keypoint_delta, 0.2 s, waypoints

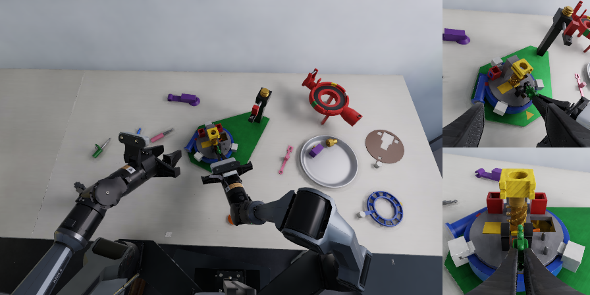R -3 794 333, -28 36 89, 95 -1 30, 5. L -142 636 281, 47 56 69, 88 -28 -38, 52. Camera 871, 0 91 42, 100 0 0

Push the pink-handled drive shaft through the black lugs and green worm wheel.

R497497501503498502493498499 L499504493506493499499499502
